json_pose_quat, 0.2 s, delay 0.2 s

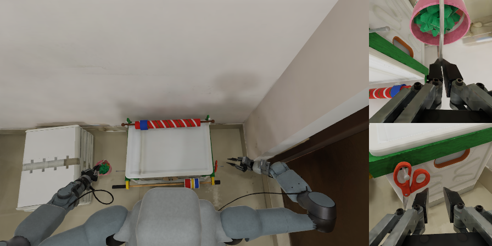R 328 -319 281, 28 82 -49, 95 -33 -1, 23. L 282 448 353, 67 -17 -72, 29 95 5, 4. Camera 65 -25 1568, 37 -1 -93, 0 -100 2
{"right": {"position": [0.328, -0.319, 0.281], "rotation": [0.295, -0.705, -0.500, -0.407], "gripper": 0.023}, "left": {"position": [0.282, 0.448, 0.353], "rotation": [0.372, 0.146, 0.916, -0.035], "gripper": 0.004}}

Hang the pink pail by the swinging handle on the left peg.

{"right": {"rotation": [0.296, -0.705, -0.500, -0.407], "gripper": 0.024}, "left": {"position": [0.266, 0.427, 0.318], "rotation": [0.377, 0.151, 0.913, -0.017], "gripper": 0.000}}
